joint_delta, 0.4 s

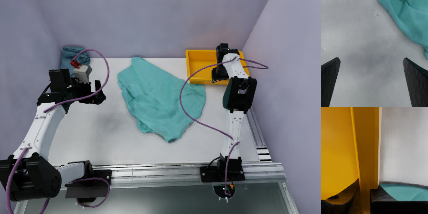R joints -6 142 130 -68 14 88, 519 -360 45, 14 -26 -95, -99 5 -16, 5. L joints 4 70 58 -31 22 8, 333 271 190, 69 -33 -64, -29 -94 16, 83. Camera -121 -5 853, 50 -3 -86, -3 -100 1

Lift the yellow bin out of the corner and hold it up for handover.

R515498680316504515495 L469557618389488524495
